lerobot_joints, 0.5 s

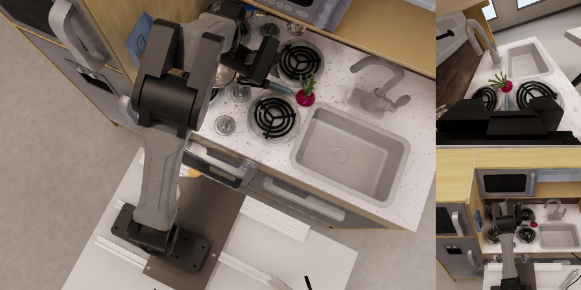R joints 7 132 83 -38 61 104, 435 -77 48, 13 -87 -48, -97 0 -26, 30. Camera 70 -100 813, 21 10 -97, 42 -91 0
{"j1.pos": 6.8, "j2.pos": 132.0, "j3.pos": 83.1, "j4.pos": -38.3, "j5.pos": 60.9, "j6.pos": 103.9, "grip.pos": 40}

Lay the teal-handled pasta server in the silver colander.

{"j1.pos": 6.8, "j2.pos": 131.6, "j3.pos": 82.1, "j4.pos": -37.6, "j5.pos": 60.9, "j6.pos": 103.6, "grip.pos": 40}
